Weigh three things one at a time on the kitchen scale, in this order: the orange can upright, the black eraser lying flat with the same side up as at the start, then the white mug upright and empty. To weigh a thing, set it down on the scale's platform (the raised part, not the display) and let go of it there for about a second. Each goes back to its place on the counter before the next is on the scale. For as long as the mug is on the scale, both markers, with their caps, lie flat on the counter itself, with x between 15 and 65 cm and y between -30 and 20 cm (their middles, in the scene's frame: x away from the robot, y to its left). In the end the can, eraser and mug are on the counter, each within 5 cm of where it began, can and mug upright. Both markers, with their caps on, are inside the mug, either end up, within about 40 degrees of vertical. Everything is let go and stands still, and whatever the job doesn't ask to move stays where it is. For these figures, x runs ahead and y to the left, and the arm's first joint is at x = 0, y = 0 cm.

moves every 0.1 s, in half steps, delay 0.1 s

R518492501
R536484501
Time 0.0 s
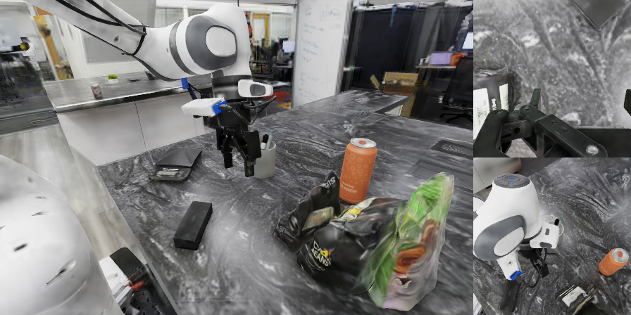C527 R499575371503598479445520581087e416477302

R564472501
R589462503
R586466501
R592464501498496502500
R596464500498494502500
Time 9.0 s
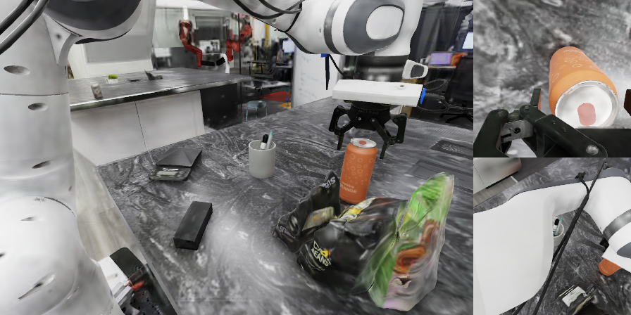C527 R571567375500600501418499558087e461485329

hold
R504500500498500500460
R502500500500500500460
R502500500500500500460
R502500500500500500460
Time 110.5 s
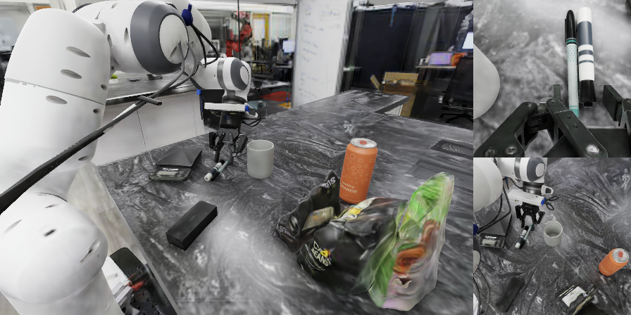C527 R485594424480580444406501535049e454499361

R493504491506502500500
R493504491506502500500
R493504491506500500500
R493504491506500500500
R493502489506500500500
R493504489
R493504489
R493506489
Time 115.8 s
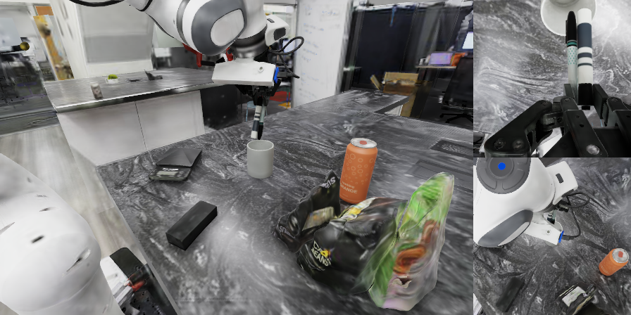C527 R517543417520584551408498539026e421476301

R503554514504492494490
R499572514502492494490
R501558514500492496490
R503558512500492496490
R505552514500492496490
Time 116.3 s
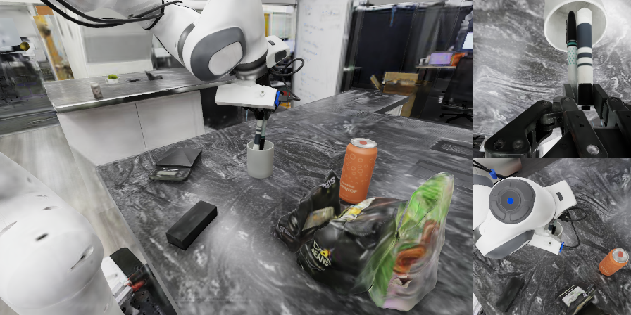C527 R517555416520582553408498539026e423476302

R505548514500492494490
R505546514500492494490
R505532516500492496490
R505526516500492496490
R505520518500492496490
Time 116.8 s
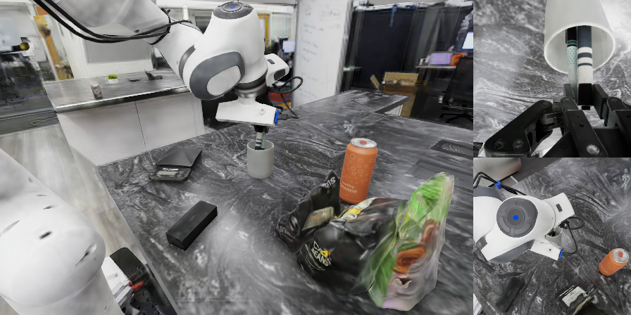C527 R517563415520582553408498538026e425476303

R505518518500492494490
R505518518500492494490
R505518518500492494490
R505518518500492496490
R505514518500492496490
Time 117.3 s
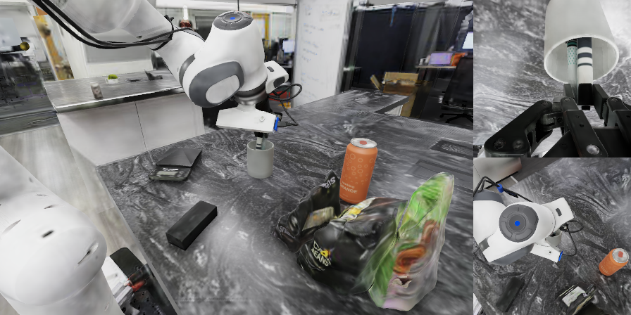C527 R517566415520582553408498538026e426476304

R505508518500494496490
R507504517500494494490
R506500520500492494490
R506498520500492496490
R506498520500492496490
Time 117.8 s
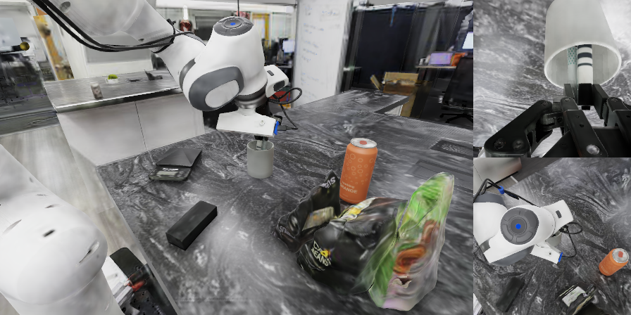C527 R517568415520582553408498538026e426476305

R506498520500492496490
R506498520500492496490
R506498520500492496490
R506498520500492496490
R506498520500492496490
R506498520500492496490
R507498517500494496490
R509496515500496496490
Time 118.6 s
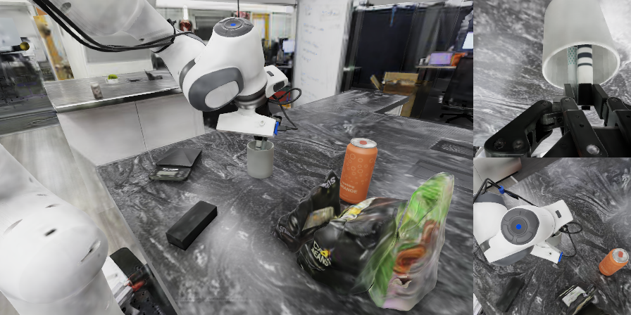C527 R517569415520582553407498537026e427476305

R509496515
R509496515
R507496515
R507496515
R507496515
R509496513
R509494513
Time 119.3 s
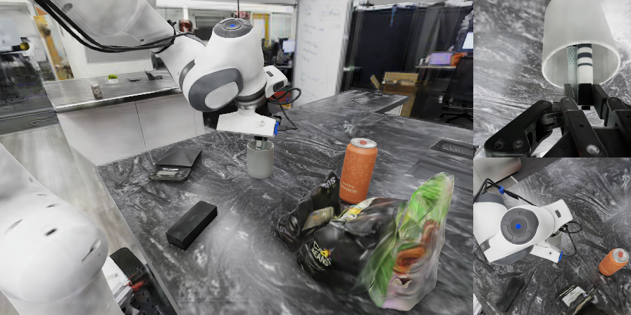C527 R517569416520582553407499537026e427476305

R509494513
R509494513
R509494513
R509494513
R507496511
R505498508
R502500504
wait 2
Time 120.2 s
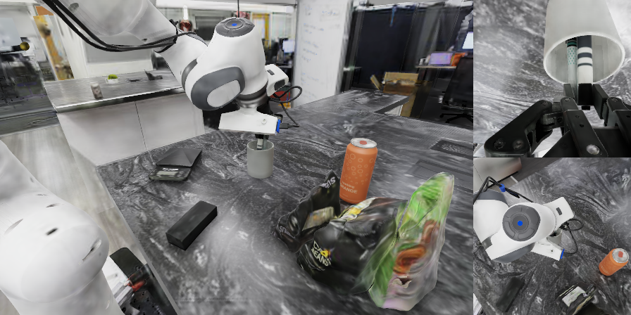C527 R518568417520582554407500536026e428476306

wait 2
R498500496
R493502493
R493502493500500500518
R493502493500500500518
R493502493500500500518
R493502493500500500511
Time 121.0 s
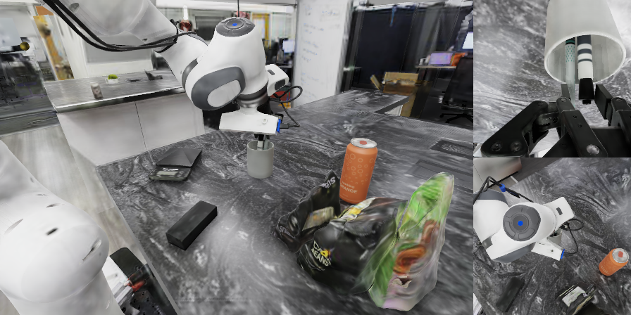C527 R518568417520582554407500536041e428476306

R493502493
R493502493
R493502493
R493502493
R496500494
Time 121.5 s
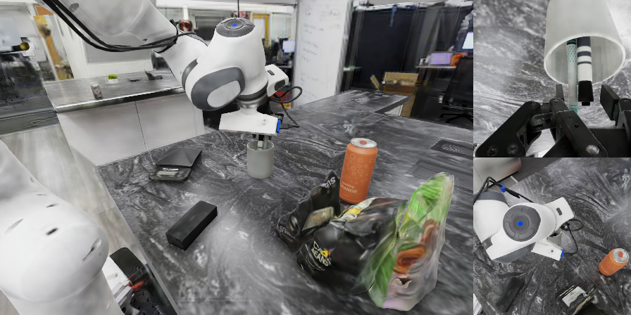C527 R518569417520582553407500535044e428476306

R496498494
R498498496
hold
R500484500
R502470500
